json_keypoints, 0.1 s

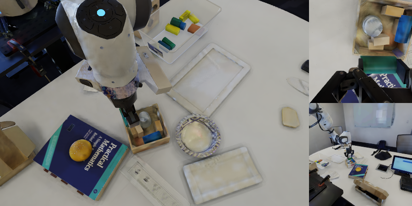R 610 -29 148, 0 0 -100, 92 -38 0, 56. Camera 825 -151 684, -30 33 -89, 74 67 0
{"arm": {"points": [610.3, -29.2, 268.5, 574.7, -15.0, 148.6, 644.9, -43.9, 148.4]}}

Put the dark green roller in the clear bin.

{"arm": {"points": [588.4, 25.5, 272.7, 570.8, 31.3, 152.7, 605.0, 19.3, 152.6]}}
